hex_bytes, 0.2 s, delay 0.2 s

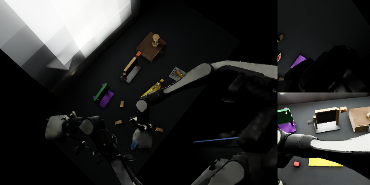R 36 999 47, 57 81 -12, -23 2 -97, 24, tips -48 -97 65, -48 -46 70, -30 -74 2, -42 -74 -12, -52 -71 -29. L -296 803 84, -2 98 18, -100 0 -9, 30, tips 11 -97 78, 11 -41 79, 18 -73 14, 36 -72 6, 55 -70 -2. Camera 1011, 0 96 29, 100 0 0

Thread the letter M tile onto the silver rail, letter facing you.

8008008008087FA7F7A0E800800800800800800800800800800800800800800800800800800800800800A16800800800800800800800800800800800800800800800
